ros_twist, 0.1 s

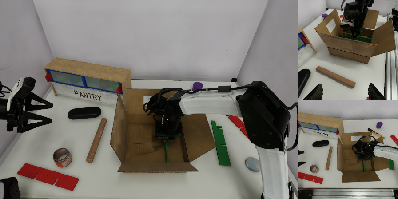R 278 -89 43, 17 4 -99, -3 100 4, 5. L 190 284 275, 31 -85 -42, -94 -34 -1, 63. Camera -183 -18 678, 74 0 -67, 2 -100 2

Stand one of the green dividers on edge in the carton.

right_twist: {linear: {x: -0.001, y: 0.000, z: 0.004}, angular: {x: 0.00, y: 0.00, z: 0.00}}
right_gripper: {position: 0.000}
left_twist: {linear: {x: 0.000, y: 0.000, z: 0.000}, angular: {x: 0.00, y: 0.00, z: 0.00}}
left_gripper: {position: 0.064}
